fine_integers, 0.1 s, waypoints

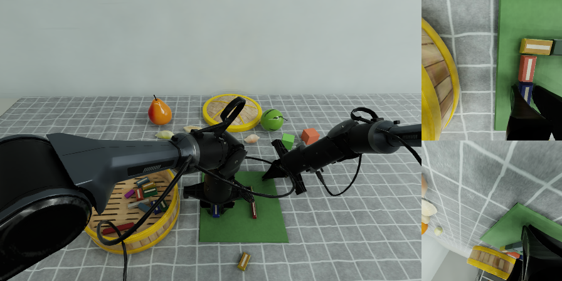R 382 -130 19, 10 60 -79, -89 -30 -34, 0. L 293 10 20, 7 2 -100, -1 -100 -2, 24. Camera 4 27 507, 73 -1 -68, -1 -100 0
38185,-13007,1930,-21192,13621,3412,0,29337,966,2017,-31206,199,-1114,2362

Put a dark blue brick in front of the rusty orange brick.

38088,-13079,1735,-21305,13680,3394,0,29371,978,2376,-31282,115,-1251,4008
